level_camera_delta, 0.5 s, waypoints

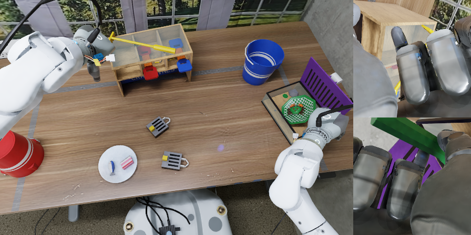R 471 673 324, 59 80 10, -62 53 -58, 15, tips -53 -149 231, -51 -173 232, -23 -143 136, -2 -144 133, 17 -150 125. L -235 520 438, -53 83 16, 12 -11 99, 39, tips -81 139 220, -81 189 221, -45 148 126, -24 151 123, -4 157 116. Camera 772, 0 89 47, 100 1 0

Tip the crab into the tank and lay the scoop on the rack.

R498489494493500480485i500500500 L467500470499497495499t500499500i500500500
